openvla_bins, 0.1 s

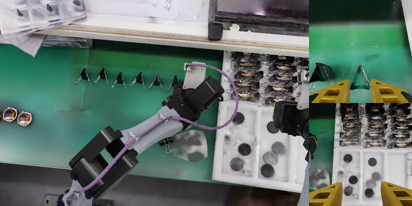R 307 15 756, 6 -25 97, 100 9 -4, 38. L 114 -53 1035, 13 -43 89, 99 13 -9, 19. Camera 1046, 0 -27 -96

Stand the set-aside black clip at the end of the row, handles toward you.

128 128 128 128 128 128 105 128 128 128 128 128 128 0
